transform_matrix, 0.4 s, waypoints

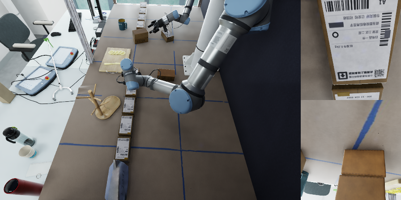R 465 -391 109, 86 13 -49, -21 97 -10, 88. L 571 252 81, 0 -48 -88, 100 -1 0, 87. Camera 408 1111 1003, 1 -57 -82, -100 -3 1
right matrix: -0.461 -0.206 0.863 0.465 -0.190 0.973 0.131 -0.391 -0.867 -0.104 -0.488 0.109; gripper: 0.088
left matrix: 0.007 1.000 -0.005 0.571 0.877 -0.008 -0.480 0.252 -0.480 -0.001 -0.878 0.081; gripper: 0.087

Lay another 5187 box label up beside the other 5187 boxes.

right matrix: -0.463 -0.204 0.863 0.481 -0.191 0.973 0.127 -0.392 -0.866 -0.106 -0.490 0.101
left matrix: 0.018 1.000 -0.002 0.571 0.881 -0.017 -0.472 0.251 -0.472 0.006 -0.881 0.081; gripper: 0.088
